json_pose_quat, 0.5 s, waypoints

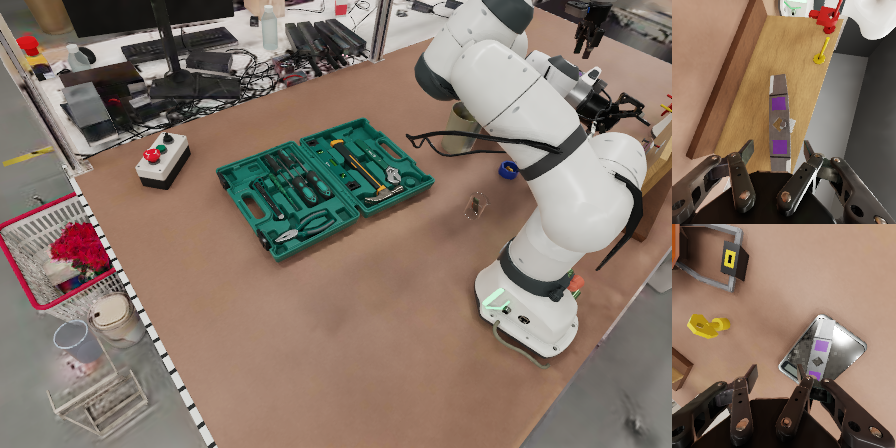R 421 -510 140, -20 5 -98, 73 -66 -18, 65. L 55 -19 194, -89 -36 -28, -15 -35 93, 82. Camera -51 1145 757, 46 -46 -76, -63 -77 8
{"right": {"position": [0.421, -0.510, 0.140], "rotation": [0.062, -0.907, -0.408, 0.081], "gripper": 0.065}, "left": {"position": [0.055, -0.019, 0.194], "rotation": [0.449, 0.717, -0.354, -0.400], "gripper": 0.082}}

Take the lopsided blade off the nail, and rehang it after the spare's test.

{"right": {"position": [0.440, -0.566, 0.101], "rotation": [0.020, -0.930, -0.364, 0.034], "gripper": 0.066}, "left": {"position": [0.044, -0.018, 0.188], "rotation": [0.445, 0.721, -0.323, -0.422]}}
